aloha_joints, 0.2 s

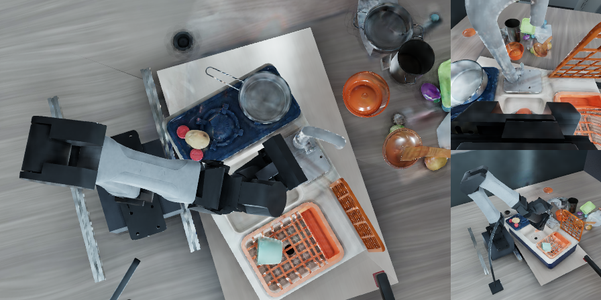R joints -28 68 25 -12 -25 -32, 241 -68 110, 66 14 -74, 21 -98 1, 28. Camera 126 -181 1525, 4 13 -99, 95 -30 0
[-0.483, 1.180, 0.429, -0.210, -0.441, -0.557, 0.38]

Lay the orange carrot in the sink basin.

[-0.493, 1.196, 0.406, -0.191, -0.437, -0.550, 0.33]
